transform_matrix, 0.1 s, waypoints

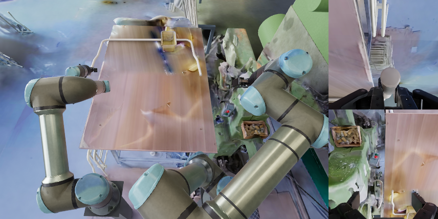R 374 -337 462, 48 1 -88, 0 100 1, 88. L 850 529 56, 76 1 -64, -1 100 0, 18. Camera -167 2 1084, 56 0 -83, 3 -100 2
right matrix: -0.877 0.000 0.481 0.374 0.002 1.000 0.005 -0.337 -0.481 0.006 -0.877 0.462; gripper: 0.088
left matrix: -0.644 -0.014 0.765 0.850 -0.011 1.000 0.008 0.529 -0.765 -0.003 -0.644 0.056; gripper: 0.018

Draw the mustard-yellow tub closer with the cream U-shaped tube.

left matrix: -0.635 -0.009 0.772 0.826 -0.007 1.000 0.006 0.528 -0.772 -0.002 -0.635 0.057; gripper: 0.000
